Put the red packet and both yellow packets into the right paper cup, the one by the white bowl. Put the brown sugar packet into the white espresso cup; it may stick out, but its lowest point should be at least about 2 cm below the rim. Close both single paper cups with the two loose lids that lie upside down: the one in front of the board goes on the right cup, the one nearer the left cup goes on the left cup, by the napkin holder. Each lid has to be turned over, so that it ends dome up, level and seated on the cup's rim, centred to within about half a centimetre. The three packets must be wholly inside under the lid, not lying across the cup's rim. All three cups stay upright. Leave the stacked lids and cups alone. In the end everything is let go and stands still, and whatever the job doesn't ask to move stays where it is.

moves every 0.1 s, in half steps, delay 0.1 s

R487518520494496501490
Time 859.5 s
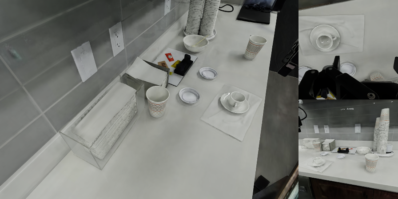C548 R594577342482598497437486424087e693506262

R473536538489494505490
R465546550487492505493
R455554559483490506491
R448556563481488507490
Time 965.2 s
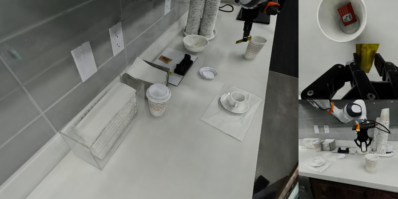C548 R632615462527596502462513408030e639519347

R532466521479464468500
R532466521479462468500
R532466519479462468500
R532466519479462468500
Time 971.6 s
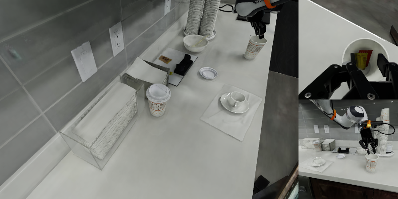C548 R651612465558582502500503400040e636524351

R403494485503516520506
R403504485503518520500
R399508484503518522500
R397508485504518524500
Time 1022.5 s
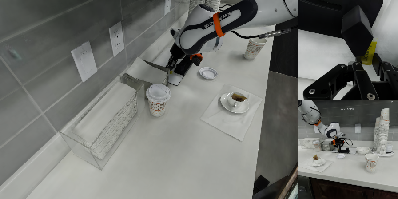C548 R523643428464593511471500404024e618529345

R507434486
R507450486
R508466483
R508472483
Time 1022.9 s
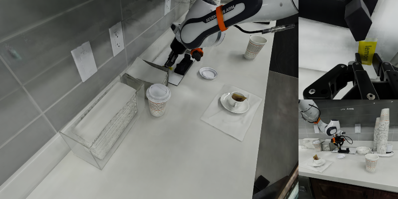C548 R523637428464593511471500404024e619527344

R508472483
R507472486
R507478488
R508488490
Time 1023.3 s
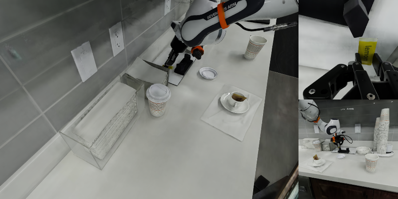C548 R523635428464593510472500404024e619526343

R506498492
R505504495
R502506500
R499504502
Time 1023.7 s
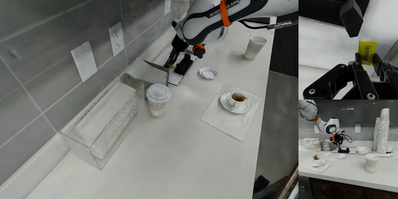C548 R524634426465593510472500404024e620524342

R497500505
R497500505
R497500505
R497500505
R498500507
R497500505
R497500505
R497500503
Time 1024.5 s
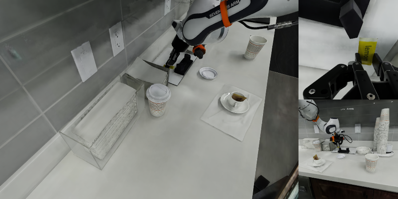C548 R524634426465593510472500404024e620524342

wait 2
R518474508
R538448511497498497500
R566444516497498495500
R588448513496494491500
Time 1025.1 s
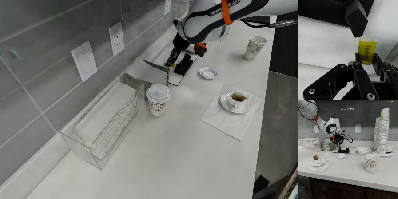C548 R526631428465593511471500404024e621523342

R593464507495492489500
R599476502497492488500
R603482499497490486500
R598484496497490488500
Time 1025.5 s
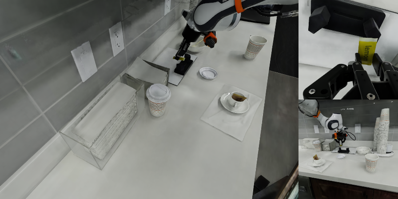C548 R538625433468594510470500404024e627519341

R600480495495490489500
R600478497495490489500
R596478496495490489500
R598478498495490489500
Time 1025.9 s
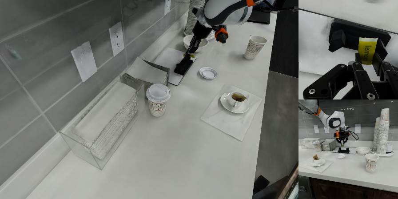C548 R552623436473596509472501404024e631515339

R598478498495490489500
R594478497495490489500
R595478499495490489500
R597478498495490489500
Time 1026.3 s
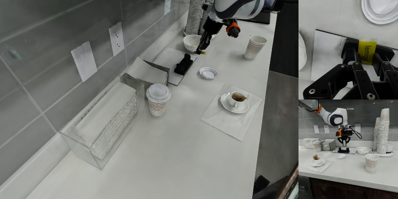C548 R566621439478597507473501404024e635512338

R590478498495490489500
R593478499495490489500
R595478499495490489500
R590480498496490491500
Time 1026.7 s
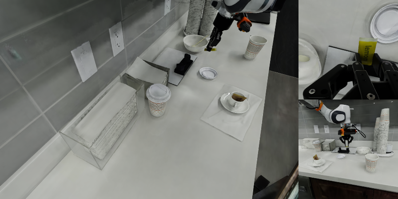C548 R579618441483598506474501404024e639511337

R591480500496490491500
R593480499496490491500
R588480498496490491500
R589480500496490491500
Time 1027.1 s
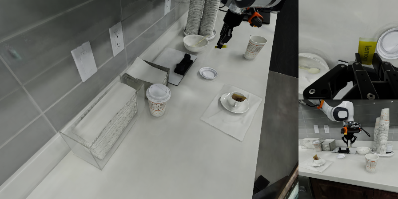C548 R593616444488599505475502403024e642509337

R591480500494490491500
R586480499494490491500
R587480503494490491500
R588478506496490491500
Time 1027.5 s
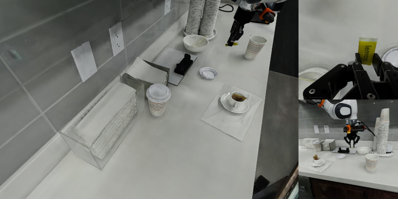C548 R606614446492600503476501403024e645508336

R582480508496490491500
R583478510494490491500
R583478512494490491500
R580480513494490493500
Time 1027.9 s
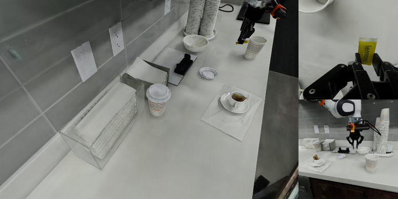C548 R620612449498600502477502403024e648508336

R582482514494490493500
R584484516494490493500
R580486515494490493500
R581488519494490491500
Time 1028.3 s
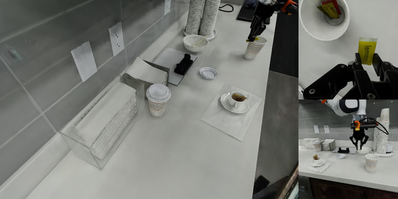C548 R634610451502600501478502402024e650508337

R579492519494490491500
R573494521494490493500
R552498518495490495500
R543502516495490495500
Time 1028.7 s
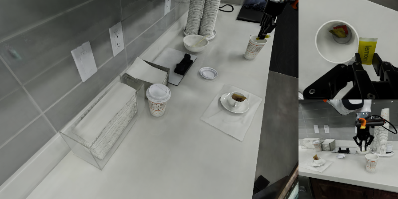C548 R646609453506600501479502402024e652508338

R537504515493490498500
R533504514493492498500
R531504515493492498500
R526504514495492497500
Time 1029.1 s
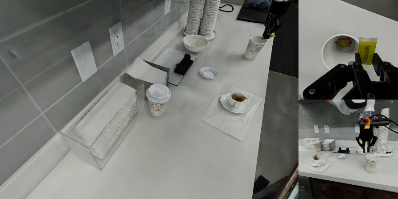C548 R653609454509600500480502402024e653509339

R519504512496492499500
R517502510496492499500
R517502510496492499500
R517502510496492499500
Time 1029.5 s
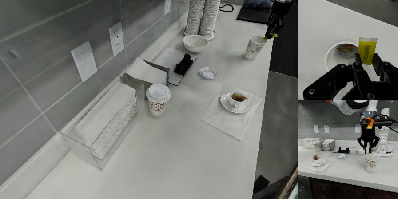C548 R656609455510600500480502402024e654510340

R515502509496492499500
R508502508496492499500
R504502507496492501500
R500500506494492501500
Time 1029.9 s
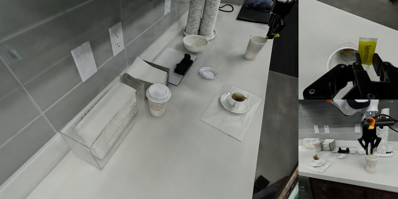C548 R659610456511599500481502402024e654510340

R499500504494492501500
R497500505496494501500
R497500505496494501500
R497500505496494501500
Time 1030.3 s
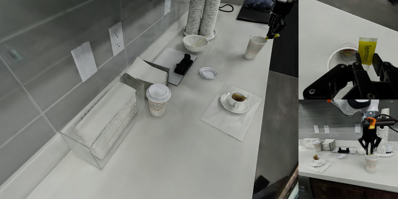C548 R659609456511599499482501402024e654510341

R497502505
R497502503
hold
hold
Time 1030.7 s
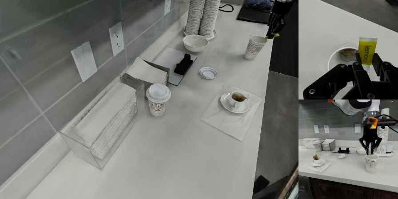C548 R659610457511599498484500401024e654511342

hold
hold
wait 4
R478500520
R459502541
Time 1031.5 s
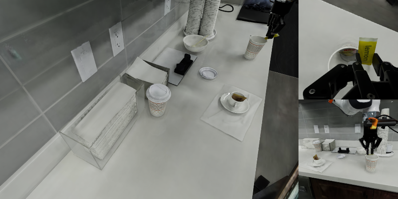C548 R659610457511599498484499401024e654512343

R458504546
R457528548
R464546544
R473546534
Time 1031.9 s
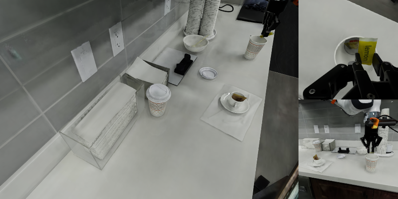C548 R654610461510599498486499401024e653515346

R482548525501506498500
R488542519502506500500
R489538515504506499500
R491532515504506499500
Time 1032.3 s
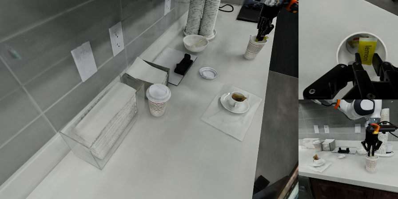C548 R652617463510599496486497401024e652519350

R493528514506506499500
R493526512506506499500
R492524510506506499500
R492524508504506499500
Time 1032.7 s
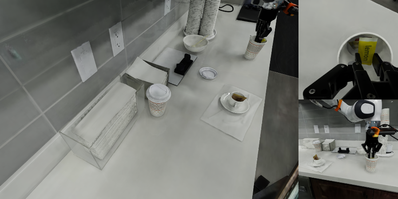C548 R652621464510599496486498401024e652520351

R492526508504506499500
R492522508504506499500
R494516508506506499508
R494510508506506499508
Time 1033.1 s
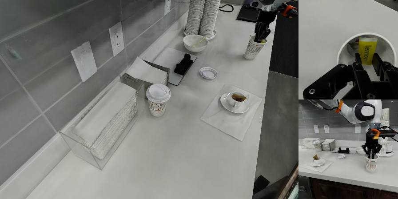C548 R652623464510599496486497401025e652521352

R493506506506506499506
R493506506504506499500
R493506506504506499500
R493506504
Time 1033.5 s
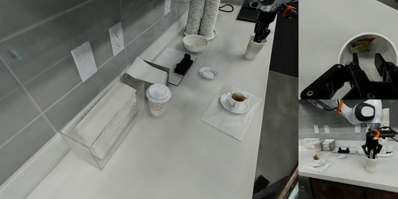C548 R652623465510599497485498401032e651521352

R494506501
R498504499
hold
hold
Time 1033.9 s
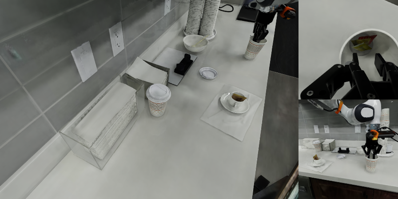C548 R650624465510599498483499401032e651522353

R503500497
R503498497
R504498499
R504498499
R504498499
R504498499
R504498499
R504498499
R504498499
R504498499
R502498500
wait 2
R498464499
R496432499
R473414490495502503500
